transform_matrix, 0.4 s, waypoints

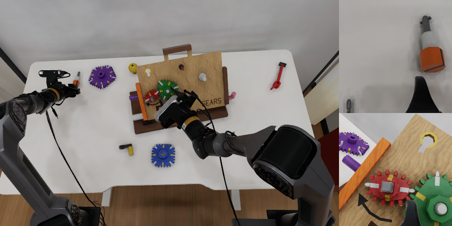R 379 41 198, 81 51 -28, 58 -70 42, 48. L 506 468 59, 69 0 -72, 0 -100 0, 45. Camera 14 -10 873, 41 6 -91, 2 -100 -6
right matrix: -0.014 0.580 0.815 0.379 0.502 -0.700 0.508 0.041 0.865 0.416 -0.281 0.198; gripper: 0.048
left matrix: 0.722 0.000 0.692 0.506 -0.002 -1.000 0.003 0.468 0.692 -0.004 -0.722 0.059; gripper: 0.045

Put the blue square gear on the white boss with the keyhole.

right matrix: -0.168 0.787 0.593 0.349 0.442 -0.478 0.759 0.060 0.881 0.389 -0.268 0.197; gripper: 0.049
left matrix: 0.724 -0.001 0.690 0.506 -0.002 -1.000 0.001 0.468 0.690 -0.002 -0.724 0.059; gripper: 0.044
